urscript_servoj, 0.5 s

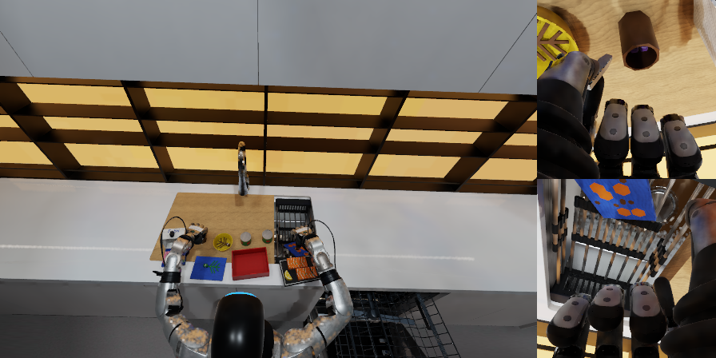R joints -60 -63 41 13 -14 3 46, 391 -183 117, -4 17 -99, -98 -17 1, 52, tips -10 -63 143, -9 -130 145, 3 -82 91, 19 -84 92, 32 -91 84. L joints -50 53 -13 23 40 -15 -54, 402 228 99, 1 -16 -99, 100 -9 2, 4, tips 1 93 133, 0 112 135, 6 89 85, 19 95 84, 32 100 78. Camera -66 -42 963, 71 -1 -71, 1 -100 3
servoj([-1.0398, -1.1014, 0.7182, 0.2210, -0.2497, 0.0586, 0.8045]) # right
rq_move(89) # right
set_thumb([-0.010, -0.063, 0.143]) # right
set_index([-0.009, -0.130, 0.145]) # right
set_middle([0.003, -0.082, 0.091]) # right
set_ring([0.019, -0.084, 0.092]) # right
set_little([0.032, -0.091, 0.084]) # right
servoj([-0.8711, 0.9328, -0.2193, 0.3942, 0.6969, -0.2678, -0.9439]) # left
rq_move(243) # left
set_thumb([0.001, 0.093, 0.133]) # left
set_index([0.000, 0.112, 0.135]) # left
set_middle([0.006, 0.089, 0.085]) # left
set_ring([0.019, 0.095, 0.084]) # left
set_little([0.032, 0.100, 0.078]) # left

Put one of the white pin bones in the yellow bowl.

rq_move(83) # right
set_index([-0.009, -0.129, 0.145]) # right
set_little([0.032, -0.091, 0.085]) # right
servoj([-1.0904, 0.7273, -0.4305, 0.5601, 0.8470, -0.3425, -0.9223]) # left
rq_move(255) # left
set_thumb([0.001, 0.092, 0.134]) # left
set_index([0.000, 0.113, 0.135]) # left
